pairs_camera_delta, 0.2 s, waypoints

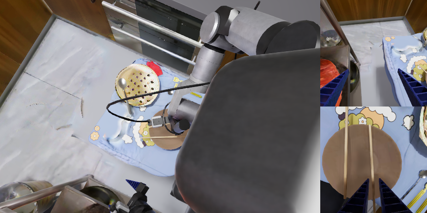R 56 65 1028, -17 21 96, -17 -97 18, 22. L -147 313 845, -66 -33 67, 55 -82 14, 103. Camera 1093, 0 -18 -98

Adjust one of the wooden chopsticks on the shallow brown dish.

R: position x=+1 y=+3 z=+5 rotation rx=-0.2 ry=-0.1 rz=+0.0 grip=-1
